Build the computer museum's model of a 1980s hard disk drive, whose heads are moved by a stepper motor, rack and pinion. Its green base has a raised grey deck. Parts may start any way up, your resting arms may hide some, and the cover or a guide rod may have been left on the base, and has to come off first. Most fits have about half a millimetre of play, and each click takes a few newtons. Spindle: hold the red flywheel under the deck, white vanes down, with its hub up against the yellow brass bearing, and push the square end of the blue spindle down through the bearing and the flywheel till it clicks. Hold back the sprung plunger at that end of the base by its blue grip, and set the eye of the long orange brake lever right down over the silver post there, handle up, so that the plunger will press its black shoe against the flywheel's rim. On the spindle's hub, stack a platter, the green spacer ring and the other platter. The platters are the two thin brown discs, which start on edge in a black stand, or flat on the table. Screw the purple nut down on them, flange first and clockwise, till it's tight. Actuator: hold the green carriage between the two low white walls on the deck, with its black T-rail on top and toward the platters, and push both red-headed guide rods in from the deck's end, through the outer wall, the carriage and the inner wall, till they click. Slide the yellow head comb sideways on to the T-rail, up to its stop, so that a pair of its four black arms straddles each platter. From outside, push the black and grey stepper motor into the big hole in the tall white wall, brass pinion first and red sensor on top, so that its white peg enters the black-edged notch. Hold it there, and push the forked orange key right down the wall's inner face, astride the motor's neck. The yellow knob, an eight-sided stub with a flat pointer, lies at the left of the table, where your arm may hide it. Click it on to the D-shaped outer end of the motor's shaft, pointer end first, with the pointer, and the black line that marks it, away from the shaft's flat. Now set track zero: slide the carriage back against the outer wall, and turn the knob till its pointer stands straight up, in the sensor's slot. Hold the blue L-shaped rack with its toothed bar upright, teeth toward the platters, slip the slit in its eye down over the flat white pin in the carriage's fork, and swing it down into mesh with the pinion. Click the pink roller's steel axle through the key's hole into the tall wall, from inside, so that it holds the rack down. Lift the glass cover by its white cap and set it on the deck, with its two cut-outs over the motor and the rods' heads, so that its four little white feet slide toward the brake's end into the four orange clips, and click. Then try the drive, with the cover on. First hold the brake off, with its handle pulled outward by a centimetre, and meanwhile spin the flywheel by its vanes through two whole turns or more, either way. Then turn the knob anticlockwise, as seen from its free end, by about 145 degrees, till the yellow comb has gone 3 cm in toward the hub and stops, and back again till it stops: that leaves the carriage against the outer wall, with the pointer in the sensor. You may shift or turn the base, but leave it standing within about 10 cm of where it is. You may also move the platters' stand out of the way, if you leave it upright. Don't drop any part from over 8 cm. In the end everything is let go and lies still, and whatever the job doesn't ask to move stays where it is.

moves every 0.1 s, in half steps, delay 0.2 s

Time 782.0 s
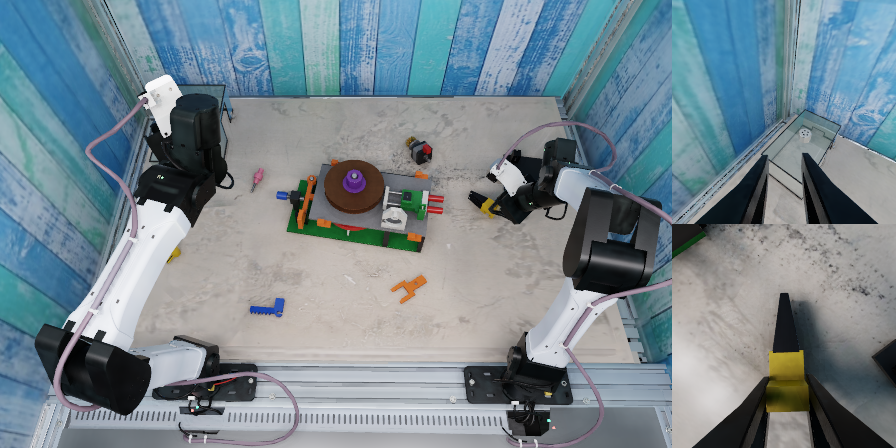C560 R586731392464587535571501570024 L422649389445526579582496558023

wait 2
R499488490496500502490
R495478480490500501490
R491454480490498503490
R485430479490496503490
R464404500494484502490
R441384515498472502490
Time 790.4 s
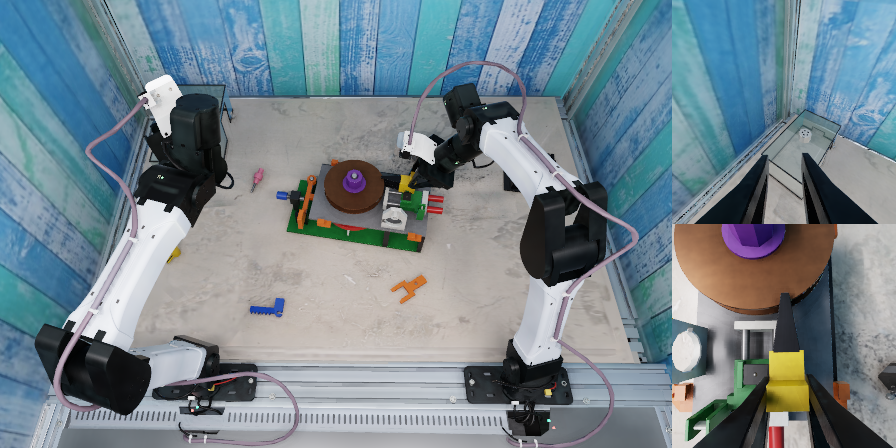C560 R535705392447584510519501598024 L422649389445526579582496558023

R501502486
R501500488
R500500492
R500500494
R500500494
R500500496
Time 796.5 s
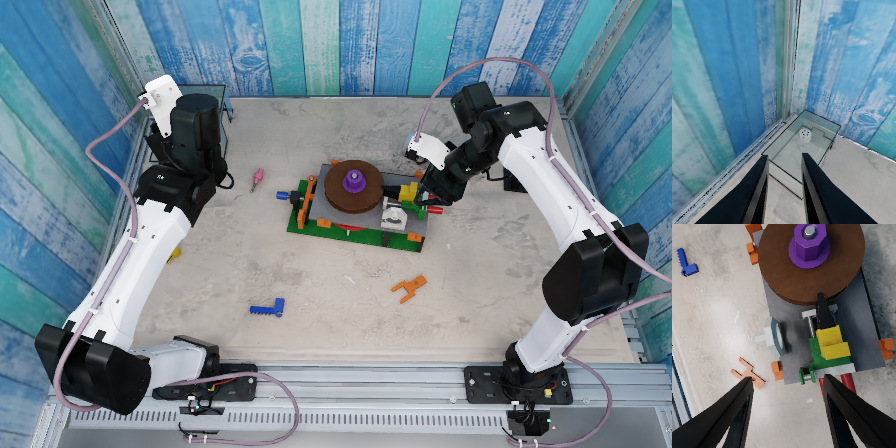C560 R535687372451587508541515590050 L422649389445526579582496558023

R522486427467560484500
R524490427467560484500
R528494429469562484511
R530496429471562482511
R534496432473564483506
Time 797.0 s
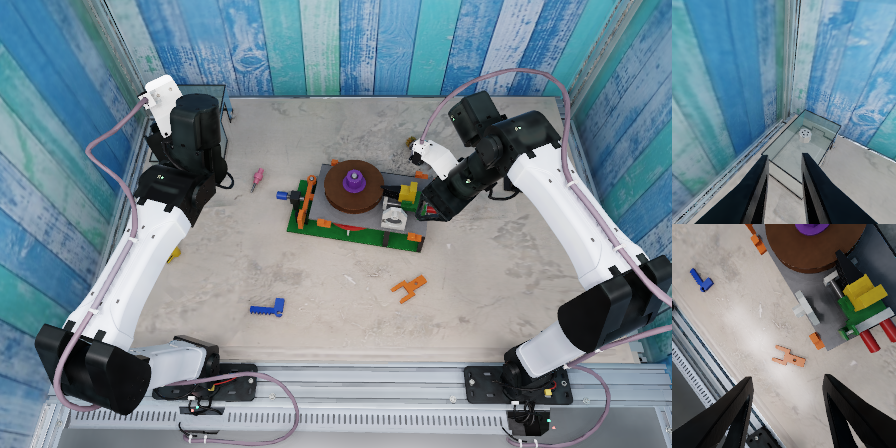C560 R536680358458590508567525570052 L422649389445526579582496558023

R536496432475564483500
R537502438475564483500
R537506444477564483500
R526528469477564481500
R512546491477564479500
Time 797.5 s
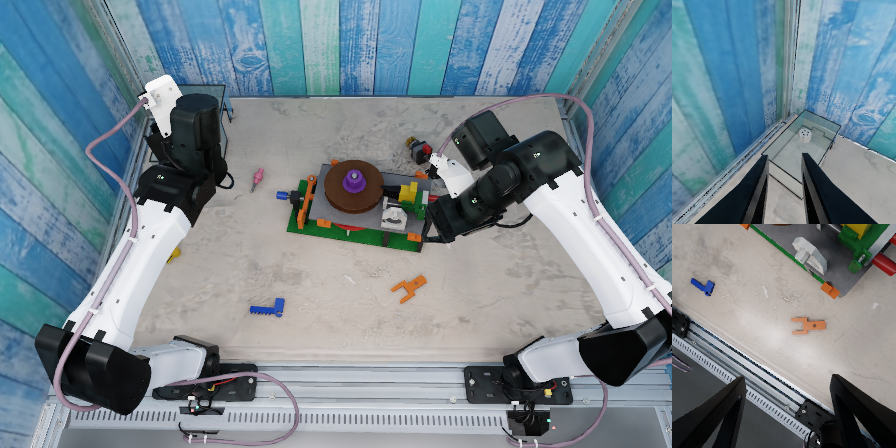C560 R540677344465593508586529541060 L422649389445526579582496558023

R499564512477564479500
R491572526481564479500
R484578535483566477500
R478580541489564477500
R478580539493566478500
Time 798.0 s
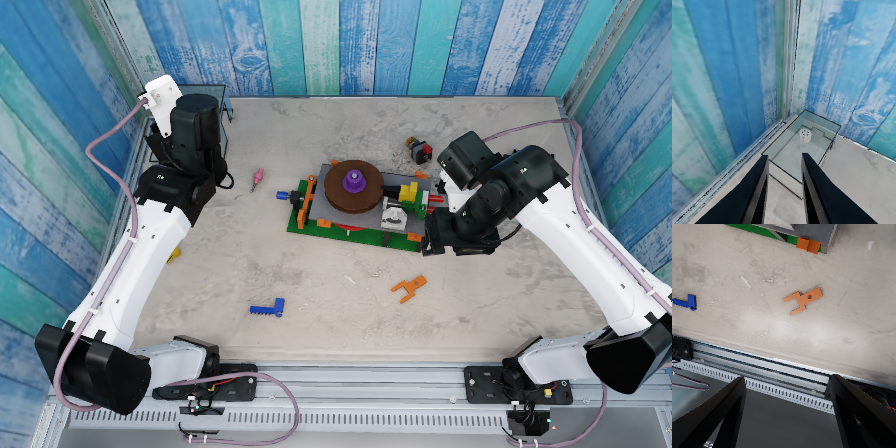C560 R540683339475597503597524506060 L422649389445526579582496558023

R480580537495566480500
R482582535499566480500
R482584533499566478500
R482584529501564478500
R485584527503566478500
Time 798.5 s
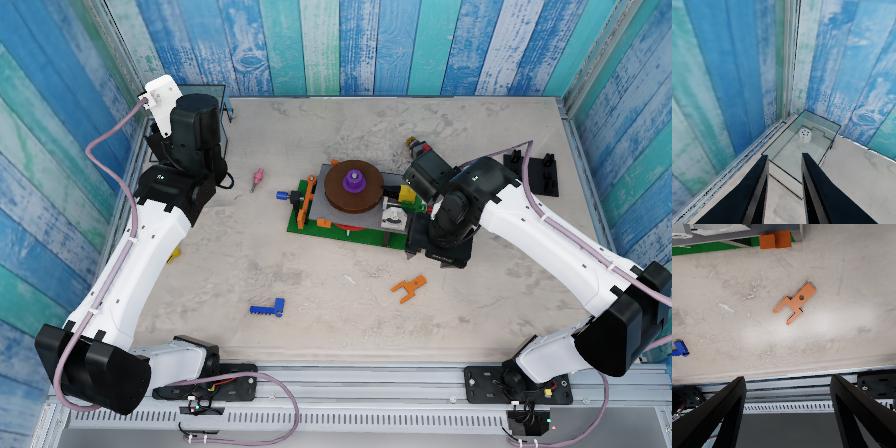C560 R536696341486599502595514472060 L422649389445526579582496558023

R489586523507566478500
R491586520509566476500
R493586518511562479500
R495580518511556479500
R501572518511550481500
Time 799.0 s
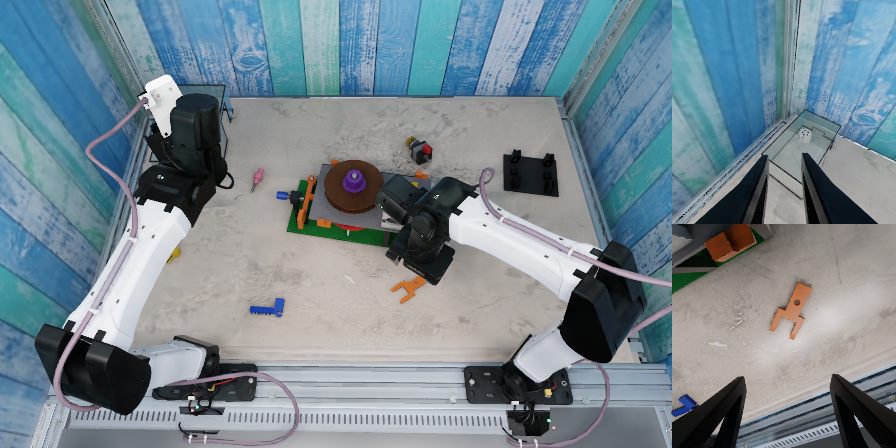C560 R532710341497600503581505441060 L422649389445526579582496558023

R503552520511536485500
R507548518509526486500
R511546517507518486500
R513548513505512486500
R513548511505510486500
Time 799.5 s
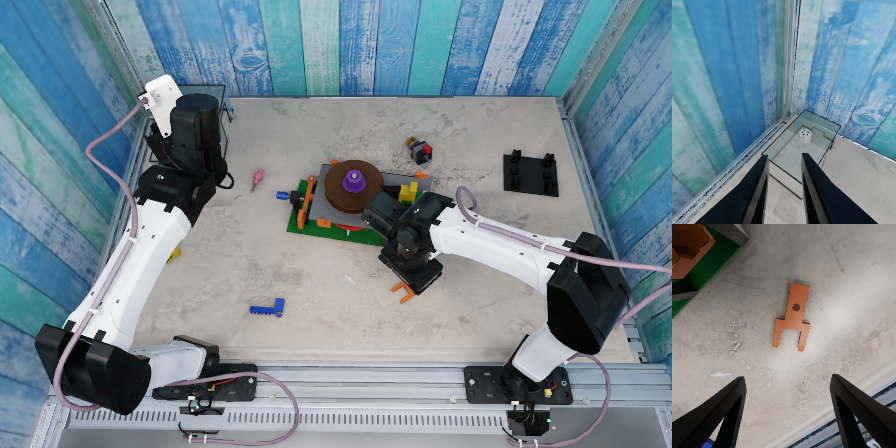C560 R530718342502600506566504425060 L422649389445526579582496558023

R511544511505508486500
R511542513505506486500
R511544511505506486500
R515542511503506486500
R516536509503506486500
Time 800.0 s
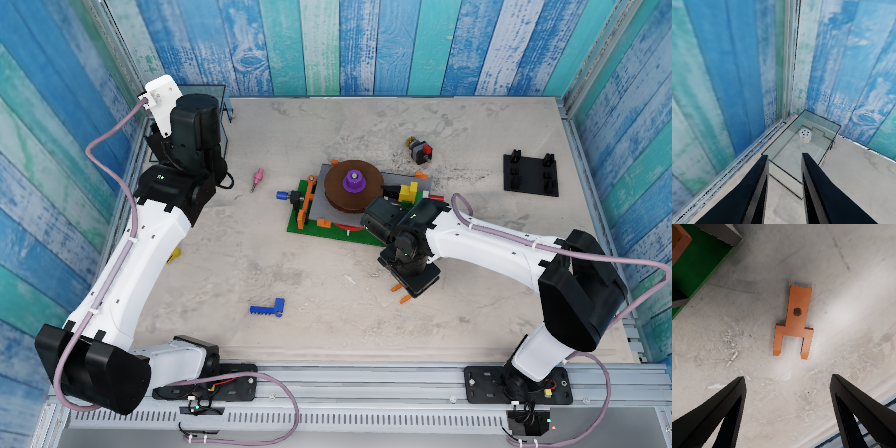C560 R530722342502600507564504423060 L422649389445526579582496558023

R514530509503504486500
R516526509503504486500
R516526507503504486500
R518526507503504484500
R518526507503504484500
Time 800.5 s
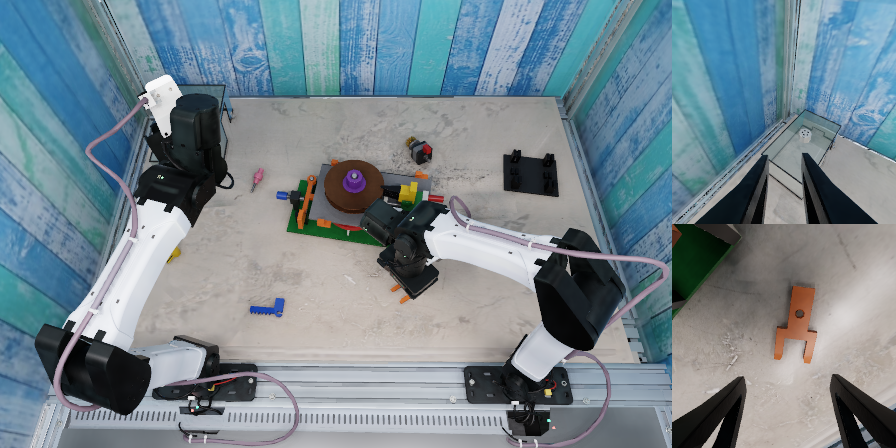C560 R530724343502600508563505423060 L422649389445526579582496558023

R516520505503504486500
R510512505502502492500
R504504502
hold
hold
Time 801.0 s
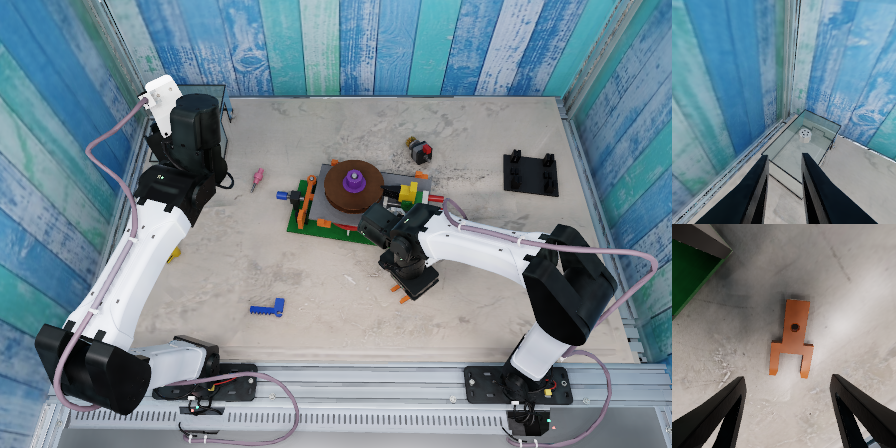C560 R532727344508599509562502422060 L422649389445526579582496558023

hold
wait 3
R496506498500514502500
R494514498502530504500
R492528502502524504500
R492536506504514504500
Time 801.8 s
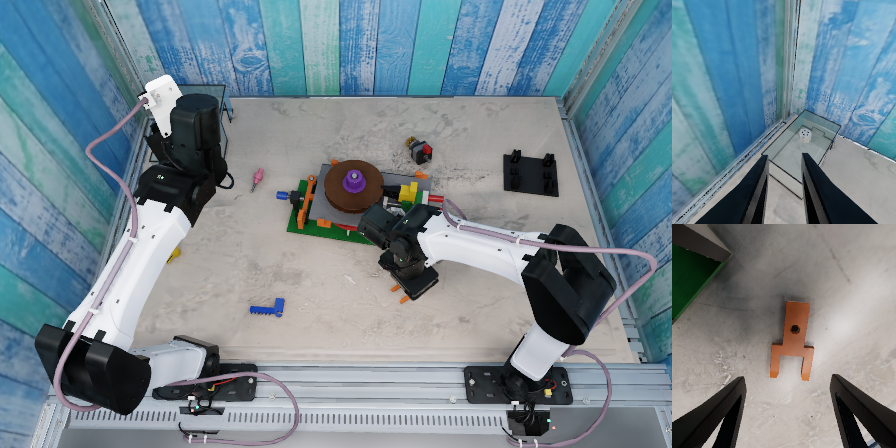C560 R532727344509599509560502420060 L422649389445526579582496558023

R492530508504504506500
R494524508504500504500
R494518508
R496518508502500502500
R500520504
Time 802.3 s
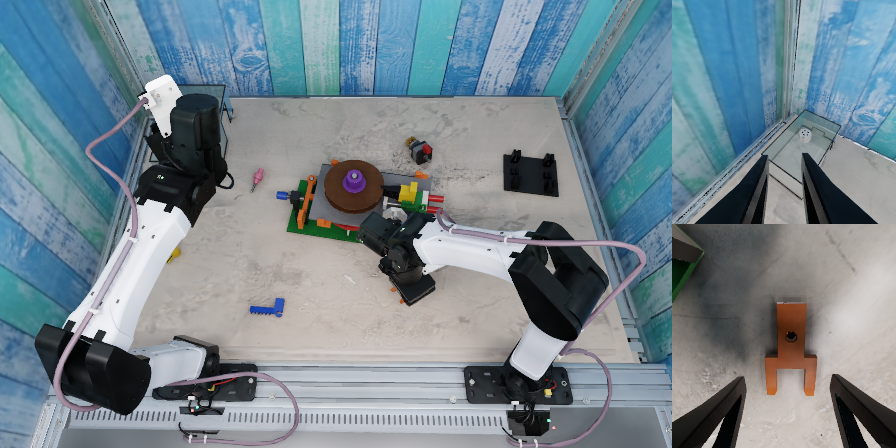C560 R532734343509599509554503416060 L422649389445526579582496558023

R500514504
R504512502498500500500
R506510500
R506508498496500498500
R504504498
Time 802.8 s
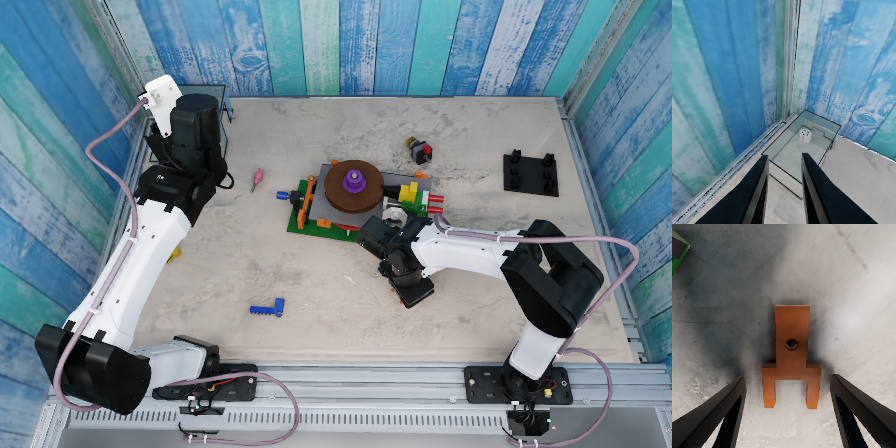C560 R532737343509599509554503416060 L422649389445526579582496558023

R504504500
R504504500
R504504500
R504504498
R504504498
R504504498
R504504500
R504504500498500498477 L510504507496508500500
R504504500498500498477 L521510515490516499500
R502502500498500500460 L543516526482528499500
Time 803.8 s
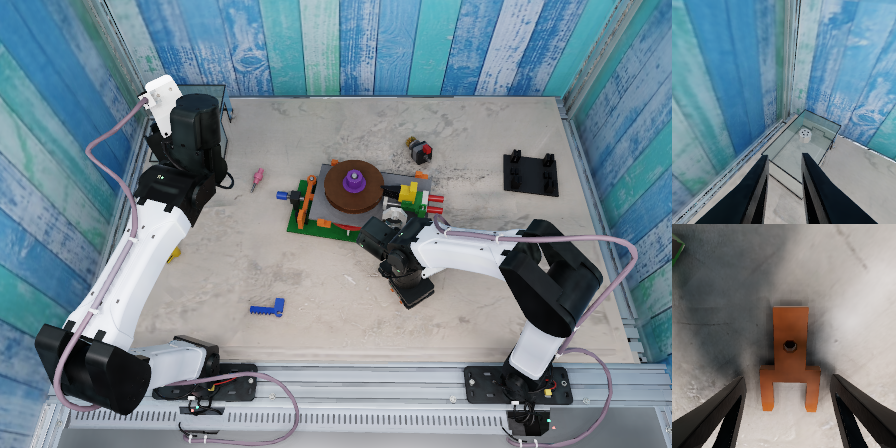C560 R532737343509599509554502416055 L422649389445526579582496558023

R502502502500500500461 L560522535476540501500
R508488494496500496462 L572524536472548501500
R519474489492500492462 L579528530472552503500
R523446485492496492462 L583530524470556500500
R525418485493492490490 L589530521470558500500
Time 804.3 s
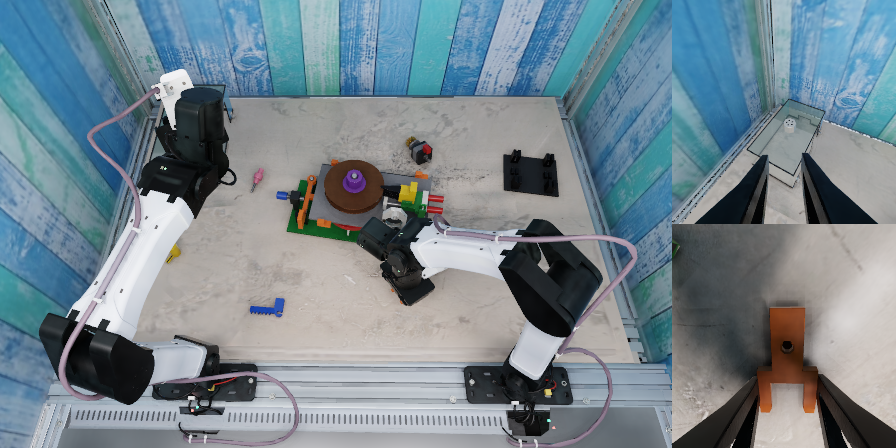C560 R533737342510599508554501416039 L429651394458534584589500545022

R525394485500486496490 L583526514474554501500
R529378483506480502490 L578522510478548499500
R537376480508478504490 L572522504480544499500
R533402484506480502490 L558514503484536499500
R537410480508478502490 L556512501486536499500
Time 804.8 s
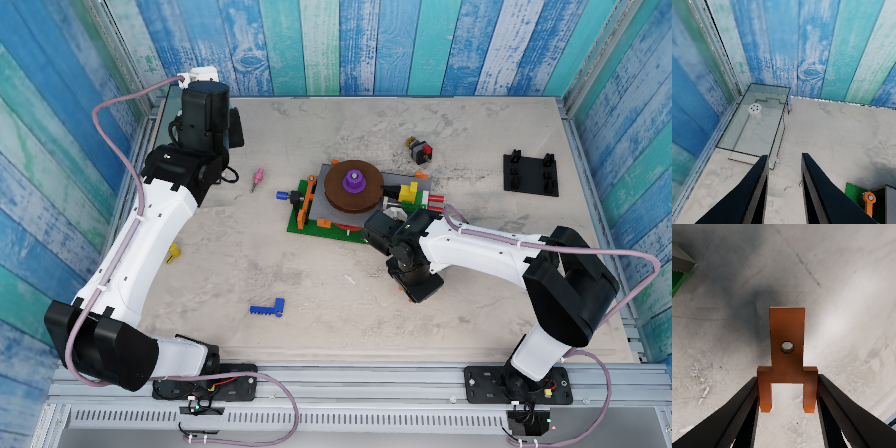C560 R536726340512599507558498418039 L440656397480546587598505520022

R545410474510476503490 L558510499486536497500
R552400469514474507490 L562510499484538497500
R545416472510480505490 L554508499486532497500
R546422470514482507490 L558510495486536497500
R546422470517484511490 L565512489484540497500
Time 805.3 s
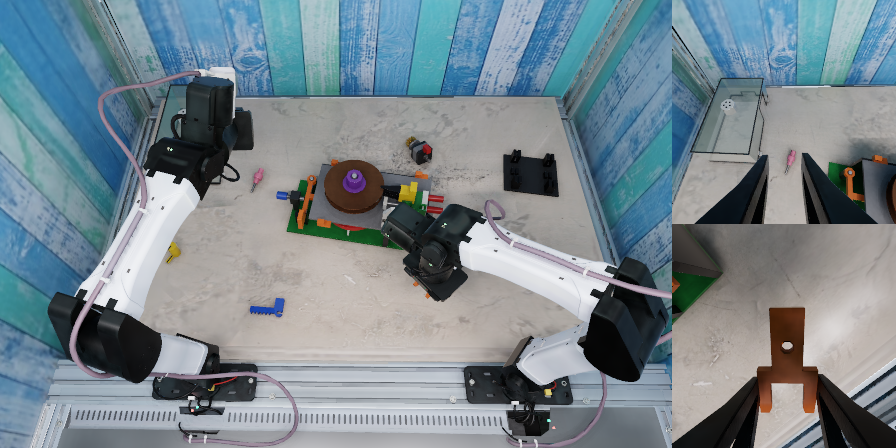C560 R541711336506599514567506426039 L448659398495553585600505503022

R543416472521484517490 L567510489486540495500
R549416472525476515490 L577512486484546493500
R551426473528468509490 L583514480482552493500
R518444503532460504490 L591512477480558491500
R486456531536456504490 L594510471481560489500
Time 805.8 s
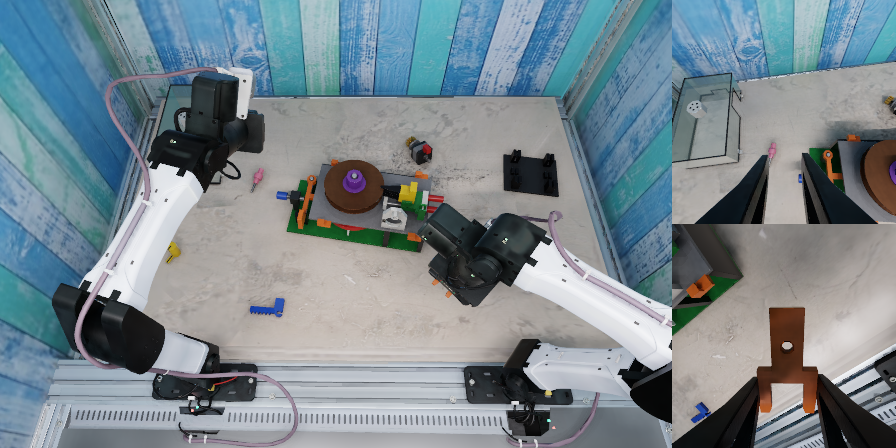C560 R548698332494596526573522435039 L456661398511559580599503484022

R478474535528466499490 L573506474484548491500
R459472550532466504490 L572506468485548489500
R445468561538466506490 L574502464485550489500
R449470555534470508490 L566500467487542489500
R443462561540470508490 L568498461487546487500
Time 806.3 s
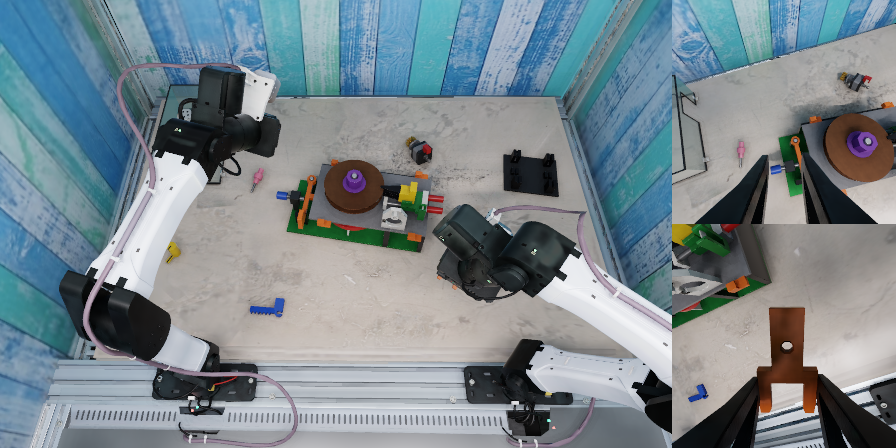C560 R547693335488592537584530454039 L467663395533565569591496460022

R436454567544466508490 L572498456485550485500
R445456557538472508490 L562496461489542487500
R441450561544470506490 L566494457487546485500
R437442565548468506490 L569492449485550483500
R447448553542474506490 L558492457487542483500
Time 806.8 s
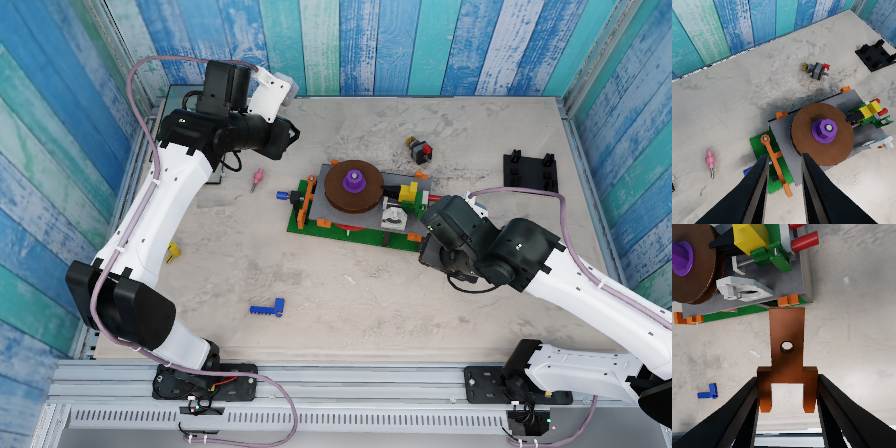C560 R538691344480585549590536475039 L476664391550566556581488442022

R443440557546474506490 L561490449487546481500
R439432561552472507490 L563486441485550479500
R430422569558470505490 L575480436485556475500
R428414572562470503490 L581478434483558471500
R428408572566472501490 L585498444485548475500
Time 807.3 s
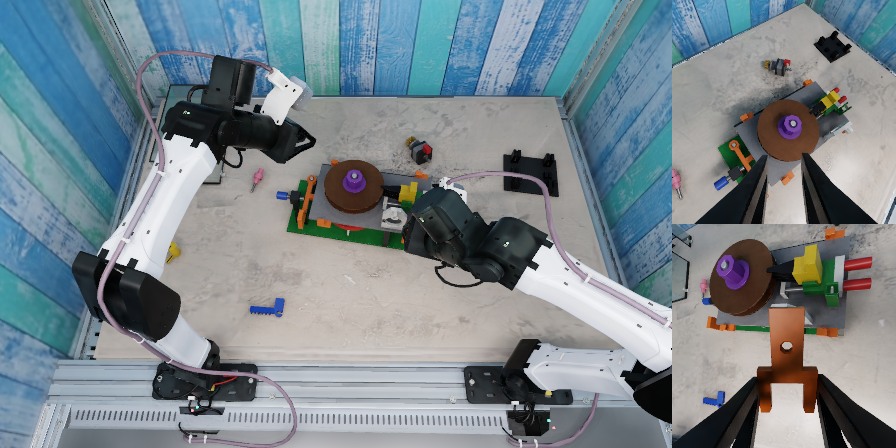C560 R530686353472575561593537497039 L485662386566564539565479427022

R428402570568472501490 L586512458487536479500
R428420570568476501490 L564512469491524486500
R431438567564480503490 L543508482493516488500
R441450555556484505490 L522504491495510490500
R448450547552488507490 L518502493495508490500
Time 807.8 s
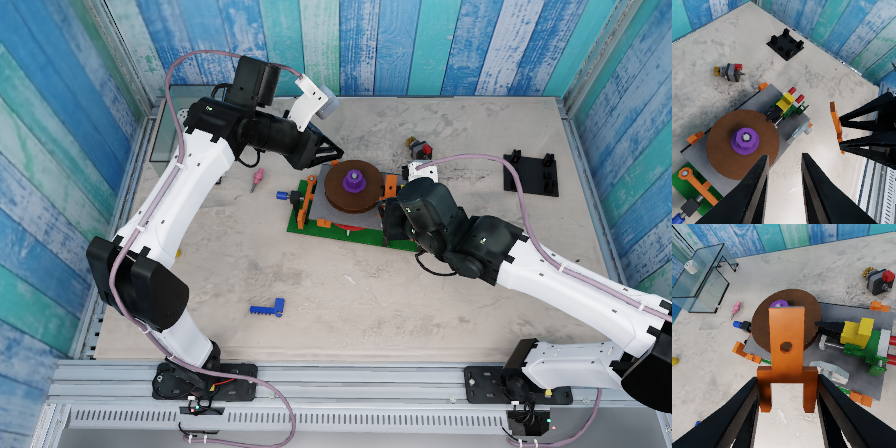C560 R519681365464557574593529523039 L497663380577560522547470417022

R456442540550490511490 L516504491492508492500
R460442534547492512490 L516504491492508492500
R466444530541494512490 L514504491492508494500
R469442526537494514490 L510502493494506494500
R475438521531496516490 L506500494
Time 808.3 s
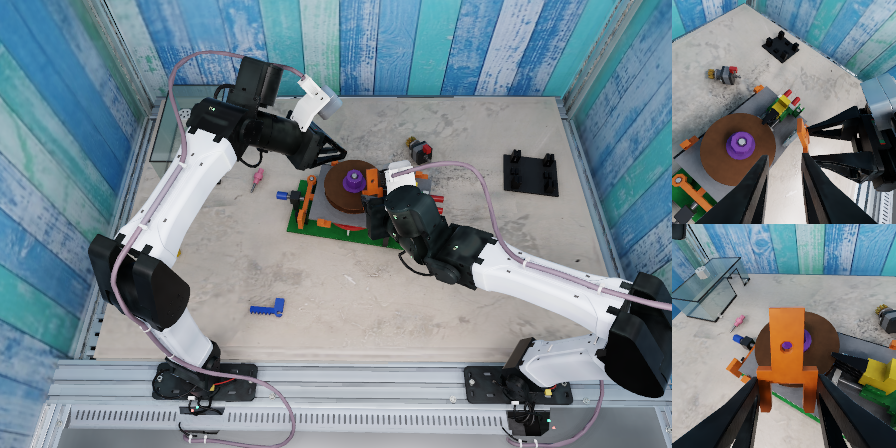C560 R512685371462545581592518534039 L498663380579558520544468416022

R479444517531496514490 L504498496
R481448515531496514490
R481456515531496512490
R479454513529496512490
R483446511525496513490
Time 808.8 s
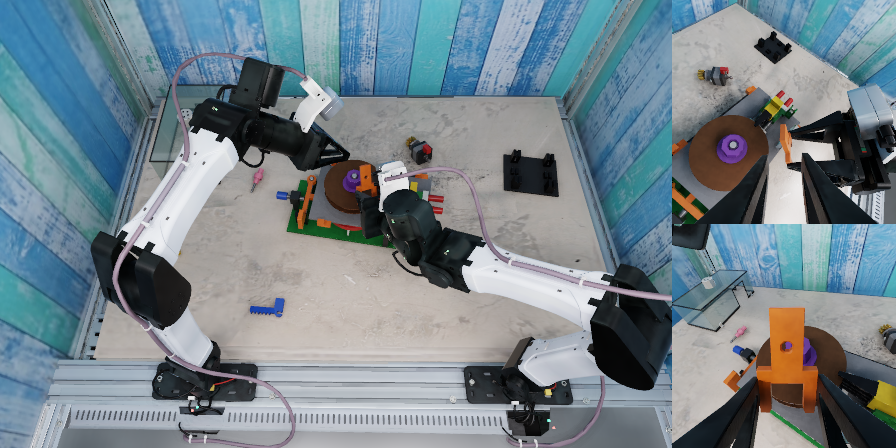C560 R510686374460536584592514538039 L500663379581557516541465416022

R486440507523498513490
R488440505519498515490
R490446505517498513490
R490450503515498513490
R492450504515498513490
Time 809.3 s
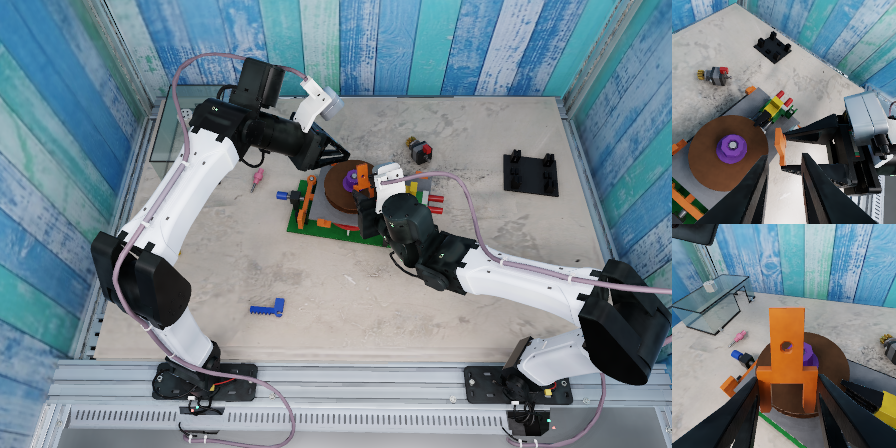C560 R508686375459532586591511539039 L500663379581557516541465416022

R492454504513498513490
R494462502511498511490
R496470500508500508490
R498480500504500506490
R500486498
